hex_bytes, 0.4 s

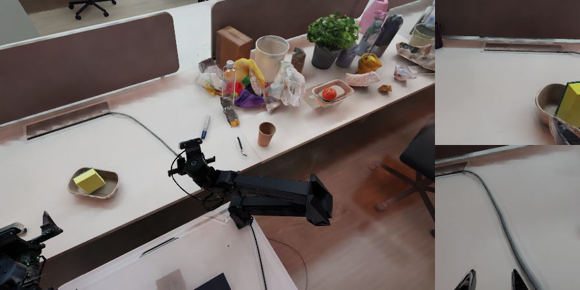R -114 718 461, -51 38 77, 86 23 46, 27. L -549 710 218, -44 13 89, 89 -10 45, 88. Camera 862, 1 82 58, 100 -1 0

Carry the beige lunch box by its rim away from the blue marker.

7355668B276D55A9C0B45800800800800800800000
